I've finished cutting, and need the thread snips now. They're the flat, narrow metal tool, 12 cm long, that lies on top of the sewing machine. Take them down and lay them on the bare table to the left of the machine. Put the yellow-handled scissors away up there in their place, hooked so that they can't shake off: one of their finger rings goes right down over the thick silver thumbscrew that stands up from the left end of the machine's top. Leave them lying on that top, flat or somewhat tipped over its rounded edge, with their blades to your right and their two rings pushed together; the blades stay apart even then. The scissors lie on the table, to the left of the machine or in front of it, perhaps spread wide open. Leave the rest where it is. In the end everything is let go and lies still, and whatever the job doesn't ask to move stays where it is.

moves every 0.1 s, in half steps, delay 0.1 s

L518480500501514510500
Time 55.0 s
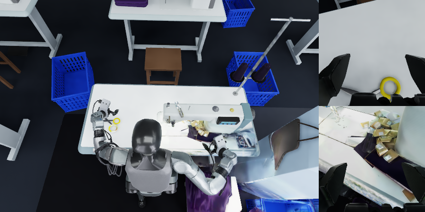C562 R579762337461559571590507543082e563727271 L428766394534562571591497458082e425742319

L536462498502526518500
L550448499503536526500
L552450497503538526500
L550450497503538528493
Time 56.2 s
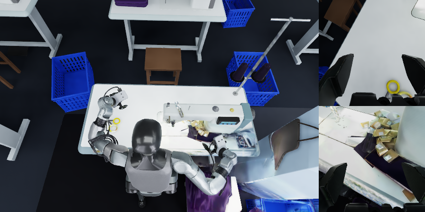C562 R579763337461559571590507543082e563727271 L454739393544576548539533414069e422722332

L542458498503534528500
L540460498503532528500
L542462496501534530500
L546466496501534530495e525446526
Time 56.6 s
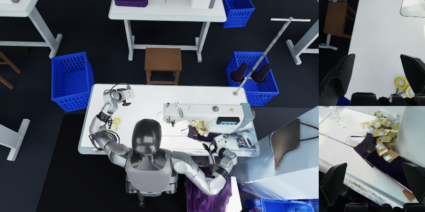C562 R579763337461559571590507543082e563727271 L463730392541582541512539409067e426714337

L546468496503532530495e526444522
L549476491501532528495
L553480489501532528500
L553478489505532530500
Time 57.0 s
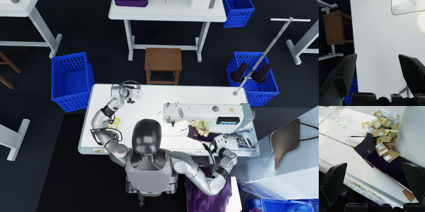C562 R579763337461559571590507543082e563727271 L473725390535588534484541410060e431706342

L551474491507532529500
L553476491507532529495e542452514
L553478491509530529495e543448510
L557486484507530529495
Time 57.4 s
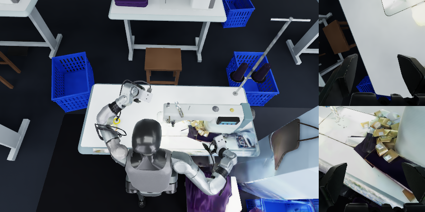C562 R579763337461559571590507543082e563727271 L483720387525591533458540419056e439699345

L563492482507530529500
L565490482507530529500
L561488484511530529500
L561492484511528529495
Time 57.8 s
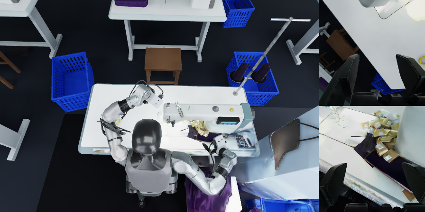C562 R579763337461559571590507543082e563727271 L495720383514594532435533432054e449693346

L562494480509530529495
L565492482509528527495
L563490482511528527500
L563490484511528527500
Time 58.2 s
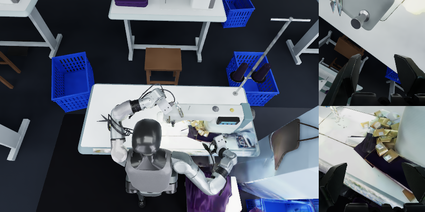C562 R579763337461559571590507543082e563727271 L507720378504594535417522450047e461688345

L565490484511528529500
L539492492506516518500
L532490497505512514495
L534490497507514513495
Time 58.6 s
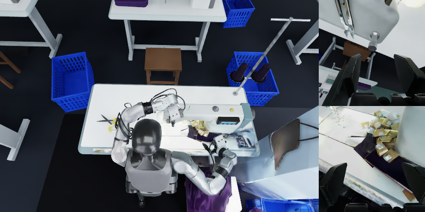C562 R579763337461559571590507543082e563727271 L515720375496592538408512463045e473685341

L541488492510518515500
L520488502507508507500
L516490500505506508500
L518490500505504506500
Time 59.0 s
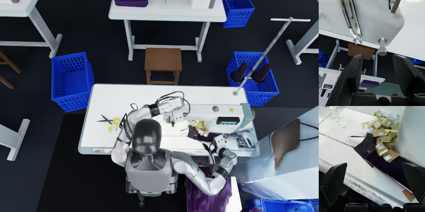C562 R579763337461559571590507543082e563727271 L521720373493591541404504474043e479685338

L522490498505506508500
L514488503505504506500
L512488503506504503500
L513488505506502503500
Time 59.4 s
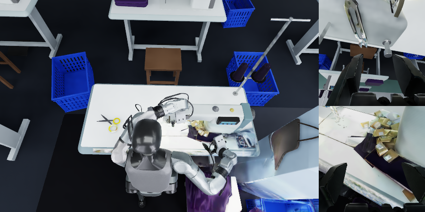C562 R579763337461559571590507543082e563727271 L524720371490590543402499479043e485686334

L514490503506504503500
L511486505506502501500
L503486510
L501486508
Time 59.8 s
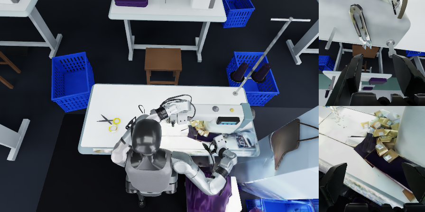C562 R579763337461559571590507543082e563727271 L527720370490589544401497484043e488687332

L499486508504496498500
L499488508504496498500
L499488508504496498500
L499488508506496497500
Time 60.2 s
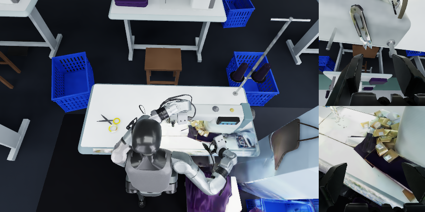C562 R579763337461559571590507543082e563727271 L527720371490589544402497483043e489687331

L499490506
L498496504
hold
hold
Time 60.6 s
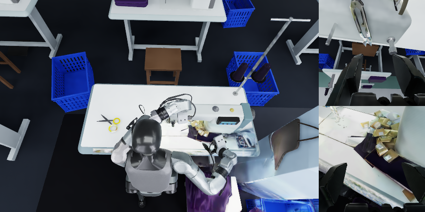C562 R579763337461559571590507543082e563727271 L527719371489588546402498482043e489687331

hold
hold
L504502502
L508508501
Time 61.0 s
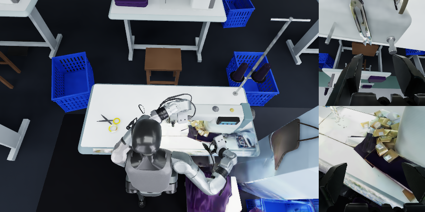C562 R579763337461559571590507543082e563727271 L527719371490588546402498482043e489687331

L510508503500500498500
L509512505
L509512505502502498500
L507512505
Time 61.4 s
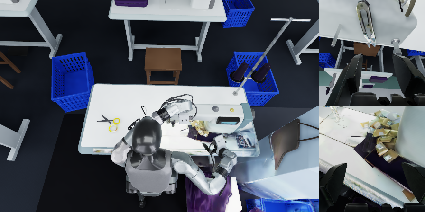C562 R579763337461559571590507543082e563727271 L529720372491588547402499483043e491689330

L508512503
L510512503502502500500
L509510507
L505510510
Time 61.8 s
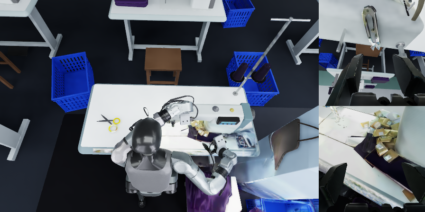C562 R579763337461559571590507543082e563727271 L531722372493588547401501484043e493692330

L507512507502500500500
L507510507
L507512505502500502500
L507516505
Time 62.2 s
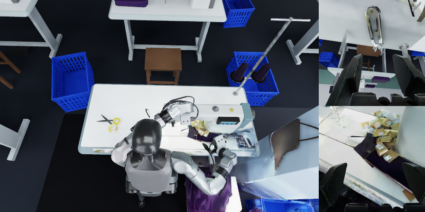C562 R579763337461559571590507543082e563727271 L533724372495588548401502485043e494694329

L505516506
L503516506502500502500
L503516506
L503516506
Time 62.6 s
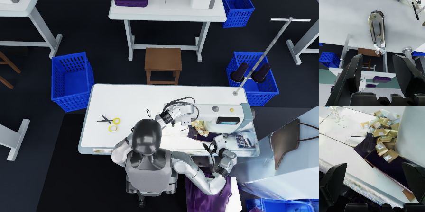C562 R579763337461559571590507543082e563727271 L534726372495587549401502486043e495696329

L500518504
L498520502
L498518502
L498518500
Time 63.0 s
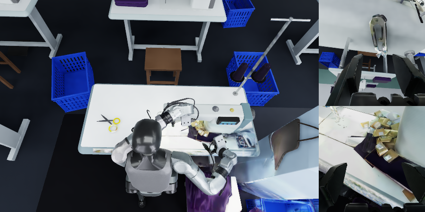C562 R579763337461559571590507543082e563727271 L534729373495587549401502486043e494696329

L498522500
L496520500e483472508
L496518500e486474503
L500522496
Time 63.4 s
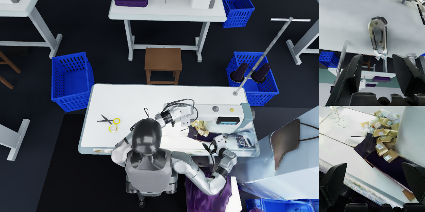C562 R579763337461559571590507543082e563727271 L534731373494587550401502486043e493694330

L500522498
L500518498
L500518498
L498514500
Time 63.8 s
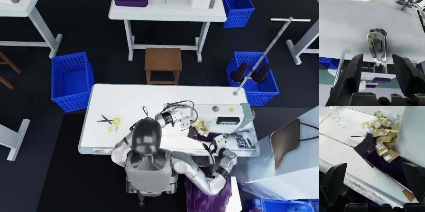C562 R579763337461559571590507543082e563727271 L534734373494587549401501485043e492693330

L500516500
L500500500500500500500
hold
hold
